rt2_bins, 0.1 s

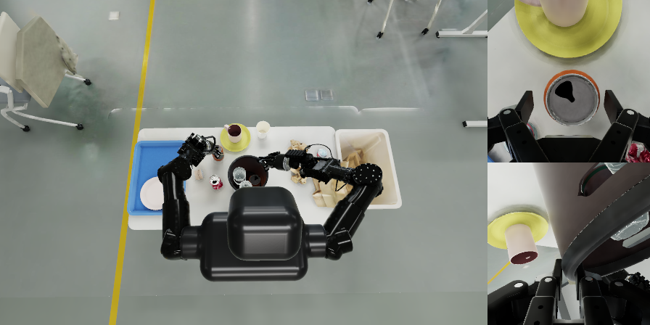R 372 -51 246, 30 70 -64, -70 62 36, 15. L 478 177 111, 28 -26 -92, -69 -72 0, 80. Camera 11 32 1375, 29 0 -96, -1 -100 0

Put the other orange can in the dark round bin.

0 128 128 128 128 128 128 222 129 128 129 128 128 128 41
